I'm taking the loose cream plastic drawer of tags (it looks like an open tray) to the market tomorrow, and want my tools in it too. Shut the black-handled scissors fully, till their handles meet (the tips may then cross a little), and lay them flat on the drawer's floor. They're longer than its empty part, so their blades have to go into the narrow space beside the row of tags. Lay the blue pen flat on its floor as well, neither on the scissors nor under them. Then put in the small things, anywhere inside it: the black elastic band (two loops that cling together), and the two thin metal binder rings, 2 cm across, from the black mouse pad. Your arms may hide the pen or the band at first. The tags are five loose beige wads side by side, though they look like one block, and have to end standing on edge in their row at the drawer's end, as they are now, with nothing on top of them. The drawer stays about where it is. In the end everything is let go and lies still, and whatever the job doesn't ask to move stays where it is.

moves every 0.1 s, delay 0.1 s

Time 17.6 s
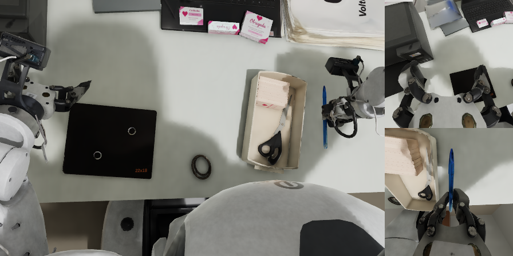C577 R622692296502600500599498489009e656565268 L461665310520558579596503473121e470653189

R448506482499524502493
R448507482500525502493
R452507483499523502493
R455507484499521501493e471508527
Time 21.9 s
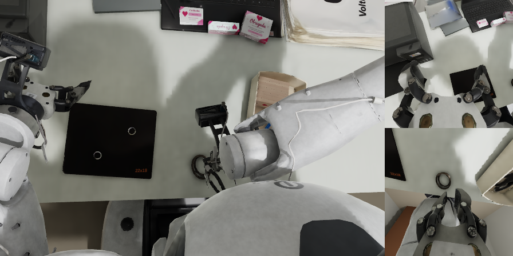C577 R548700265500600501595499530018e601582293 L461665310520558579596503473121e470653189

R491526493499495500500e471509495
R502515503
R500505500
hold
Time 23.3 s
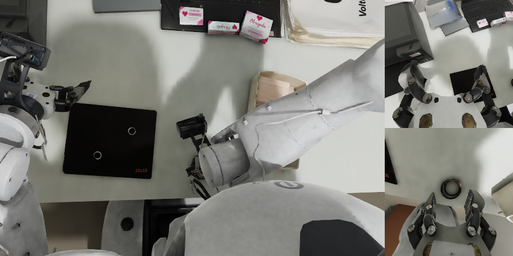C577 R546713263500600500595500532074e590590292 L461665310520558579596503473121e470653189

R500510500
R501507500
R501503500
hold
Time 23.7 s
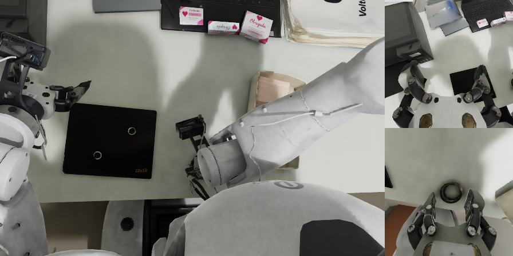C577 R546715263500600500595500532074e590592292 L461665310520558579596503473121e470653189

hold
hold
R500500500500501500460
R500500500500501500460
R500500500500500500460
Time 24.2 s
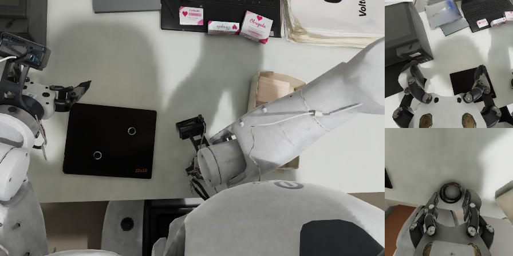C577 R545715263500600500595500532056e590592292 L461665310520558579596503473121e470653189

R501500500500500500460
R501500500500500500460
R501500501500501499460
R504485502
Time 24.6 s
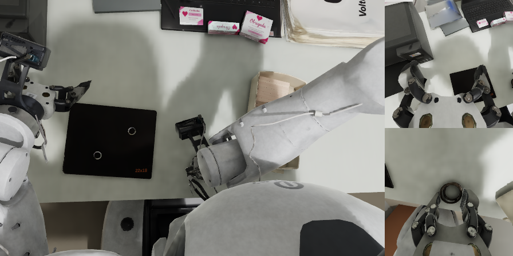C577 R545715263500600500595500532051e591590292 L461665310520558579596503473121e470653189

R507471502501501500490
R508459504501502501490
R510455505
R521459510500504501490
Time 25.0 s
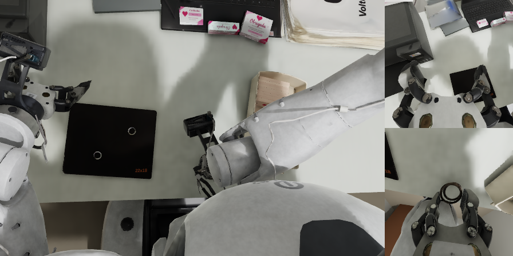C577 R549704264501600500595499530051e596583292 L461665310520558579596503473121e470653189

R532465512500507501490
R545481515501509500490e538466491
R552495517501510500490e539475491
R558501518500510499490
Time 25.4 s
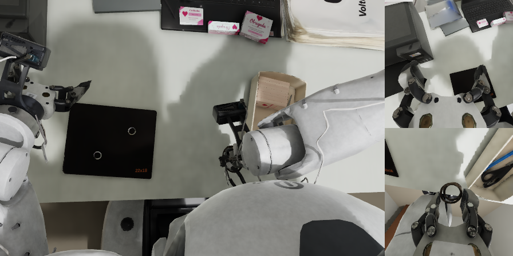C577 R563693269500600500598500521051e611570290 L461665310520558579596503473121e470653189

R557503517500511500490
R550503514500510500490
R544502512500509500490
R531501509500507500490
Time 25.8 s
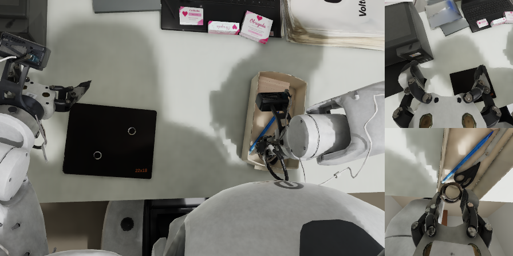C577 R585695275500600500600500508051e627565286 L461665310520558579596503473121e470653189

R521501506500505499490e521500492
R509500503e513502496
hold
hold
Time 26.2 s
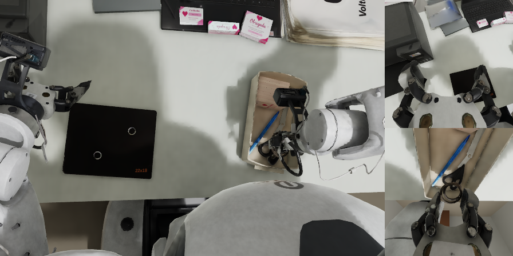C577 R592695277501600500600499502051e634565283 L461665310520558579596503473121e470653189

hold
R500510500
R501521501
R501530499
R501534499
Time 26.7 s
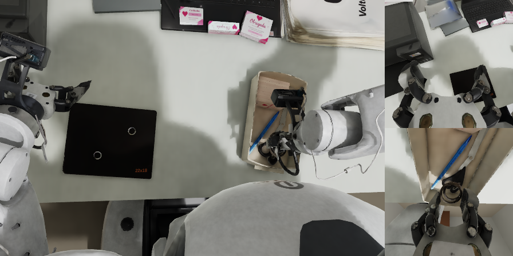C577 R593700278500600501600500502051e634569285 L461665310520558579596503473121e470653189

R501527498
R500519498e501520505
R499509499e503512502
R498503499
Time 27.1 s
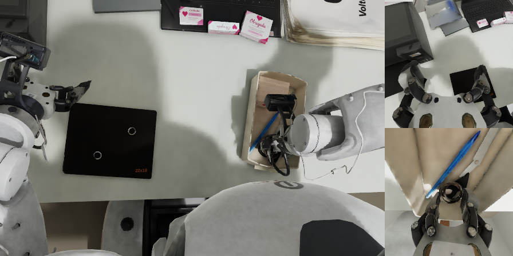C577 R593710277501600500600499502051e632578289 L461665310520558579596503473121e470653189

hold
hold
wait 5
R500500501500500501514 L506506496496505501460
R500500500500500500509 L512512493492510503460
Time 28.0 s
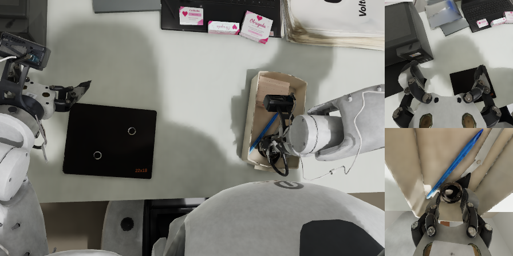C577 R593710277500600500600500502051e632579289 L462665309521559578596503472115e469652189

R501500500500500500507 L517517491489514505460
L521519489487516506460
L522520488487517507460
L522520488487518508471e455480513
